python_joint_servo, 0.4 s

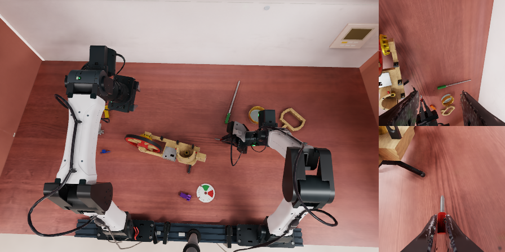R joints -1 112 58 -23 -54 -72, 349 -110 56, 13 82 -56, 98 -18 -4, 9. L joints 0 104 115 -80 13 -80, 405 211 287, 37 -23 -90, 90 -17 41, 43. Camera 47 17 934, 38 2 -93, 4 -100 -1
right.servo_j([-0.012, 1.954, 1.006, -0.393, -0.946, -1.253])
right.gripper.move(0.009)
left.servo_j([-0.006, 1.814, 2.009, -1.388, 0.224, -1.398])
left.gripper.move(0.043)

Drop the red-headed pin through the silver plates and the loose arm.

right.servo_j([0.157, 1.930, 1.333, -0.707, -0.751, -1.321])
right.gripper.move(0.000)
left.servo_j([0.002, 1.799, 2.028, -1.388, 0.226, -1.405])
